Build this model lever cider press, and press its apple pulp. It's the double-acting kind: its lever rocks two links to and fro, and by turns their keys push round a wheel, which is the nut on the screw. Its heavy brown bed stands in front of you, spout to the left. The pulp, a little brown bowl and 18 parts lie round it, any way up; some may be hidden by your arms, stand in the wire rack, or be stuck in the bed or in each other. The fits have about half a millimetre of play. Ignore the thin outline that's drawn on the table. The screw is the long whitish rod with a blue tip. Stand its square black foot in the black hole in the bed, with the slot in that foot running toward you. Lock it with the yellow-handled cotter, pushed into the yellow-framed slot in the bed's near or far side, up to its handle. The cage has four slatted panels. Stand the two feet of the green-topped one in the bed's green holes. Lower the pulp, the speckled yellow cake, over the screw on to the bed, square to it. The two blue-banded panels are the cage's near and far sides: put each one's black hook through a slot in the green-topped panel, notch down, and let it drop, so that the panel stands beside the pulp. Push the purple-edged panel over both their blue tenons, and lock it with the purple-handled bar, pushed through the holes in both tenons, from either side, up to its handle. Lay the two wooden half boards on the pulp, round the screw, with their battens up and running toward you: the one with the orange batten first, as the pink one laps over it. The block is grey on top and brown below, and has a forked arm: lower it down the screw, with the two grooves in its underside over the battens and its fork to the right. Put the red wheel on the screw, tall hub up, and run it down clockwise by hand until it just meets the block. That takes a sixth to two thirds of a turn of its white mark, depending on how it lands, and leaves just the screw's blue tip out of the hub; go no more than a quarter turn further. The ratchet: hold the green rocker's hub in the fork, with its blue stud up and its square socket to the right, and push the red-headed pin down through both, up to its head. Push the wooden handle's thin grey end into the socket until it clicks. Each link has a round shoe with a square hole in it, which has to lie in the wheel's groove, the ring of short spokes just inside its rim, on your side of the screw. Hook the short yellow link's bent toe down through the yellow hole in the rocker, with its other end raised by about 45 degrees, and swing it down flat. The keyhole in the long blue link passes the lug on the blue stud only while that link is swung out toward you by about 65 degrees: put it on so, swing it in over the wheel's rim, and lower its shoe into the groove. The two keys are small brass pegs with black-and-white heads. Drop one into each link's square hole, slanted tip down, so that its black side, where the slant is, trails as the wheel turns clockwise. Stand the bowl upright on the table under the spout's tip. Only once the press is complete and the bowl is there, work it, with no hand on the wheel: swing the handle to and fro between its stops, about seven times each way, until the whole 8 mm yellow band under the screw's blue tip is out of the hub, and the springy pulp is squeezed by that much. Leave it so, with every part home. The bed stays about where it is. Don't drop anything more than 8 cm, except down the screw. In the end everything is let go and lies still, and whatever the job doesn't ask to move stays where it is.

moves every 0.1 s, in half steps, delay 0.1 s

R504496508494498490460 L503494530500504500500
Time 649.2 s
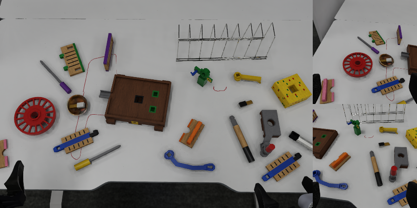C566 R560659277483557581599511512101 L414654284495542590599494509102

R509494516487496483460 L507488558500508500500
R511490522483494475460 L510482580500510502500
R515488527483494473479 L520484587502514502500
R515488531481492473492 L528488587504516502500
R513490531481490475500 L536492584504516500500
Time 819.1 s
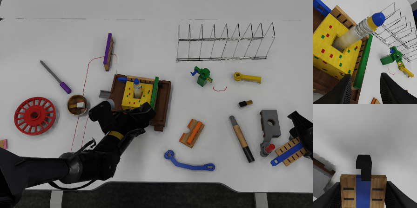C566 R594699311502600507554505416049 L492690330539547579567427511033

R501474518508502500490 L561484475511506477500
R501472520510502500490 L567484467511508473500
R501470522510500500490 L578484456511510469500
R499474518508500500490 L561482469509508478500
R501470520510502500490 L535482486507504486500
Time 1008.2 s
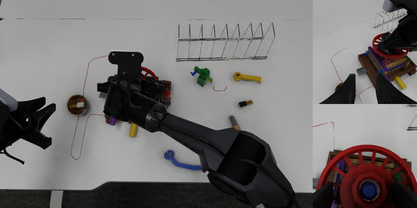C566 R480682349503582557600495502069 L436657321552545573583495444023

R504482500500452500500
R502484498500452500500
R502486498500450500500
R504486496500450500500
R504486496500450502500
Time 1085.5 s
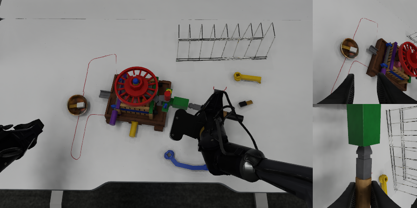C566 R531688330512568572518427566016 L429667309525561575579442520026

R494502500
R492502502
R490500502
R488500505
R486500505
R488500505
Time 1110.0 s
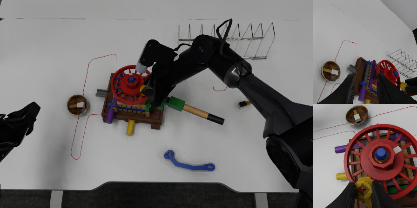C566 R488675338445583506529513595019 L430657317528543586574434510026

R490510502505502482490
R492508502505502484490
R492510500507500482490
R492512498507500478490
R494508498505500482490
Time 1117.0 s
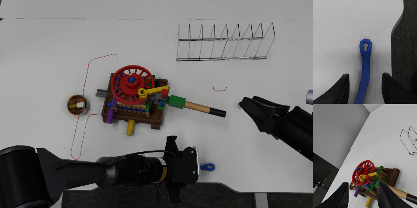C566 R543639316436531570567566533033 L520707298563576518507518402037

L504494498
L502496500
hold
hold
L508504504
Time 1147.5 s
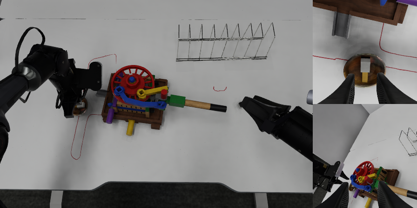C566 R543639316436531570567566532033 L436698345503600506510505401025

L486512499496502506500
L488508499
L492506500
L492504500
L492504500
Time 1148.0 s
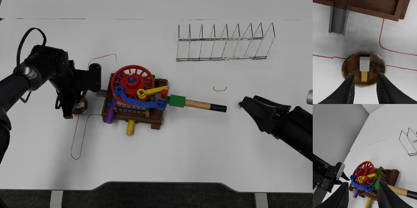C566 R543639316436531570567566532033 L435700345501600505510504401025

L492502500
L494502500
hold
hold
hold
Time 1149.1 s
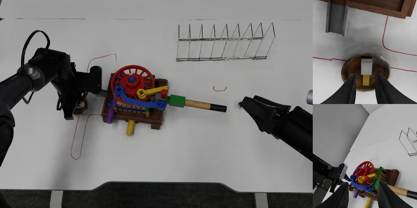C566 R543639316436531570567566532033 L434704346500600505509505401022

L500520496
L500522496
L498524496
L498524496
L498522496
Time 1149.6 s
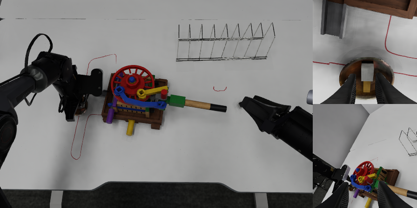C566 R543639316436531570567566532033 L434708346500600505509505401022

L500516496
L500516496
L500520496
L500516494
L500512494
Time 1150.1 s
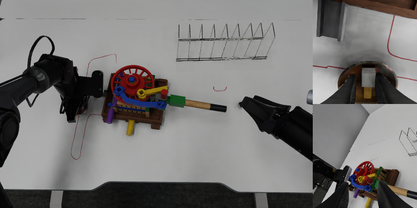C566 R543639316436531570567566532033 L434711346500600505509505401022

L500506494
L500506494
L500504494
L500504494
L500504496
hold
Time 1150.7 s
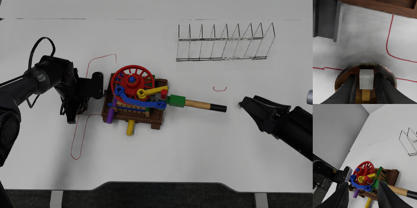C566 R543639316436531570567566532033 L434711346500600504509504401022

hold
hold
L500500500500498500478
L500500500500498500478
L500500500500500500487
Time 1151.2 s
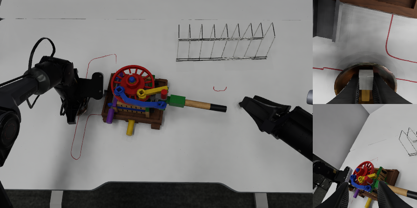C566 R543639316436531570567566532033 L434712346500600504509504401015

L500500500500500500487
L500500500500500500486
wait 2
L500478500
L500456498
L505428518510498498490
L508406540522496497490
L513400561536492494490
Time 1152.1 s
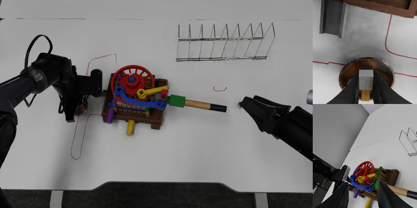C566 R543639316436531570567566532033 L434704348501600509511509401015

L513406571544490494490
L515414573546488492490
L520418577550488490490
L525420573549488486490
L527420569551488484490
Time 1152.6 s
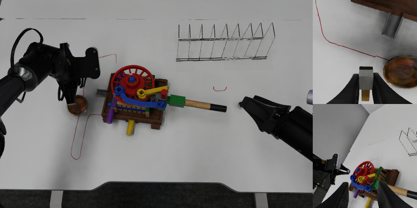C566 R543639316436531570567566532033 L435691360502594533519532407015

L533422561549488482490
L534426552547490480490
L540428542545492474490
L546428536545494472490
L553430528543498468490
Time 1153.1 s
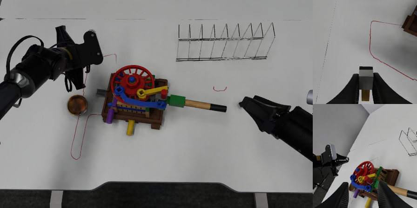C566 R543639316436531570567566532033 L441678371509579561532556423015

L559432519542500464490
L564436507538504460490
L570440499534508456490
L573446487528512457490
L577450478524516453490
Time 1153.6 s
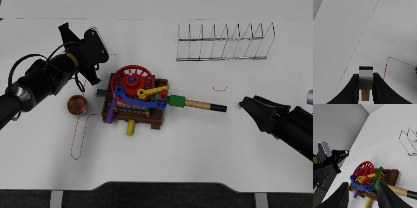C566 R543639316436531570567566532033 L452670374526558578547563438015

L581456466518520453490
L582462456514522451490
L580470446508522452490
L577474442504524452490
L575480437500526454490
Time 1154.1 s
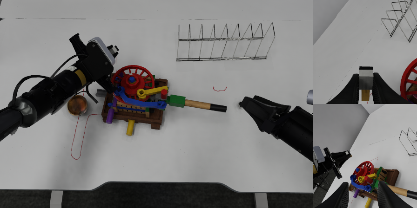C566 R543639316436531570567566532033 L468668367550540577557552436015

L573484431496526454490
L552482452497520468490
L544488454495518472490
L540492454493518474490
L540496450491518474490
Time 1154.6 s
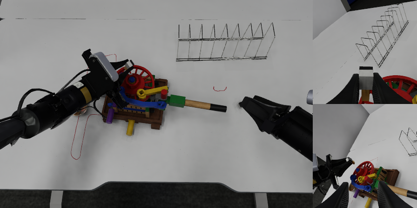C566 R543639316436531570567566532033 L479668356568530567558534426015

L534500456489516476490
L528504465489512482490
L523506471491510486490
L519504475493508488490
L517502479496508490490
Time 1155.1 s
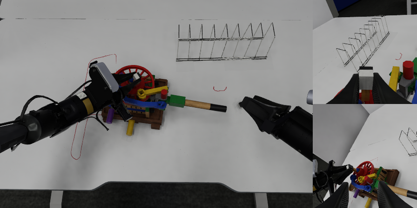C566 R543639316436531570567566532033 L485671348576527559555522420015

L517500481496506490490
L515500483496506490490
L515500483496506490490
L513498485496506492490
L512496489498504494490
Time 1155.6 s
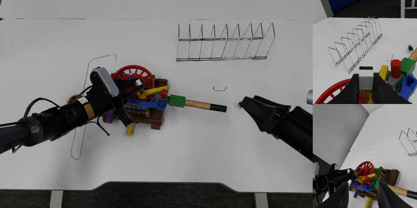C566 R543639316436531570567566532033 L487673344579526556554516417015

L510494494500504494490
L508492496
L508492498
L506492498
L506492498
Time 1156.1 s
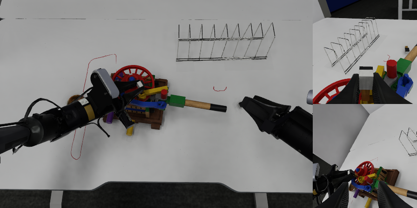C566 R543639316436531570567566532033 L488673343580525555553514416015

L506492500
L504494500
L502496500
L502496500
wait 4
L502502500
L502506500
L502508500
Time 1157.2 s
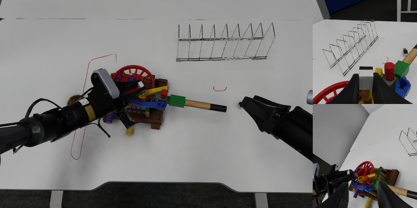C566 R543639316436531570567566532033 L489673343581524554552513416015

L500512502
L498510502
L498506500
L498504500
L496504500
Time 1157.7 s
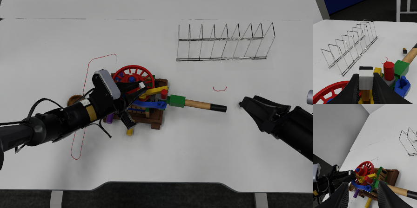C566 R543639316436531570567566532033 L489674343581524554552513416015

L496504500
L496504500
L496504500
L498504500
hold
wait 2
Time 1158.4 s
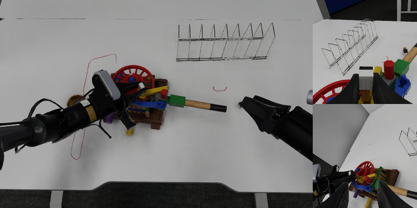C566 R543639316436531570567566532033 L489674343581524554553513416015

hold
L500502500
L500506500
L500506500
L498508500
L498504500
L500502502
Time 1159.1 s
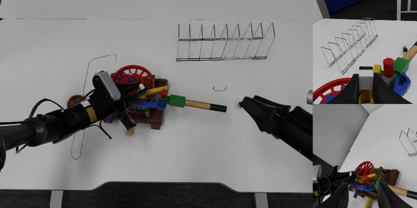C566 R543639316436531570567566532033 L489675343581524554552513416015

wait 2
L500498500
L500500500
L502500498
L502502496
L502502496
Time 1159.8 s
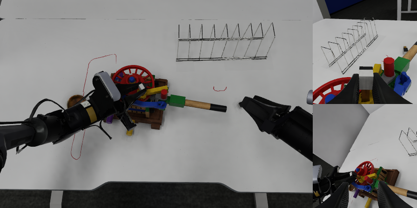C566 R543639316436531570567566532033 L489675343580524554553514416015

L502502496
L500502498496500498490
L498504502490500494490
L496506504486500491490
L494506504481500489490
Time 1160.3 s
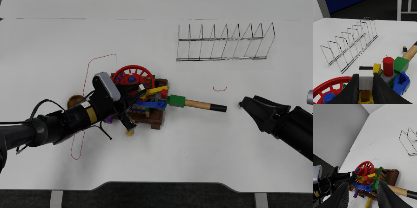C566 R543639316436531570567566532033 L489676342581524554553509416015

L494506506481502489490
L496508508481502489490
L498508506488502493490
L500508506494502496490
L500510504
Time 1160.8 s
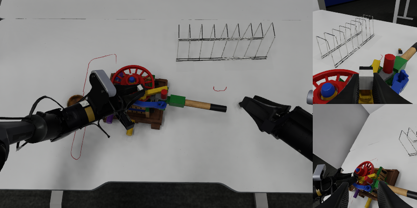C566 R543639316436531570567566532033 L488679342582525552554497416015

L500510504
L500506502
hold
hold
hold
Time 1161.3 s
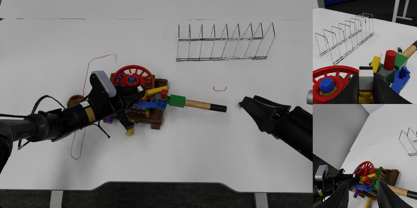C566 R543639316436531570567566532033 L488681343582525551554495416015

hold
R505486520484498501500 L502498502502500500515
R512472542468496501500 L502498502502500500515
R519470557456500500500 L500498502502500500511
R523484563450504500500
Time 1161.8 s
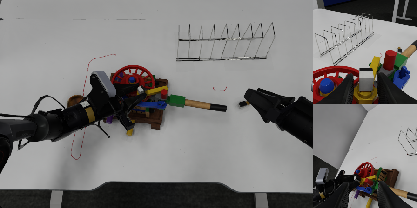C566 R545635320436536568568568527033 L488680343583524551553496415028

R525502563448508500500 L481494489
R527514563450512500500 L461490478
R527524559450514498500 L446488466
R527532555452516498500 L444486459496500500500
R526544549452518498500 L464490468
